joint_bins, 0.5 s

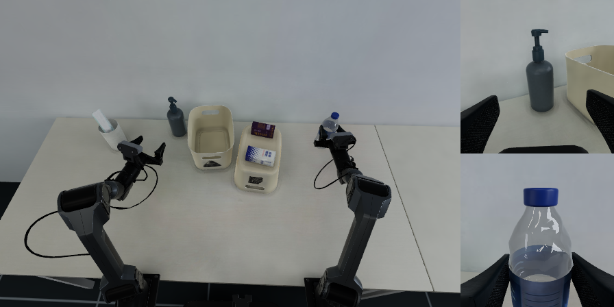R joints -17 138 -79 -28 -58 17, 601 -396 128, 99 11 1, 11 -99 -1, 62. L joints 16 117 -48 39 -64 -10, 492 315 160, 94 -31 -12, -31 -95 -1, 92. Camera -81 -6 952, 56 2 -83, 2 -100 -1

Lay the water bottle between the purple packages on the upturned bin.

135 106 123 127 160 126 53 128 128 128 128 128 128 223
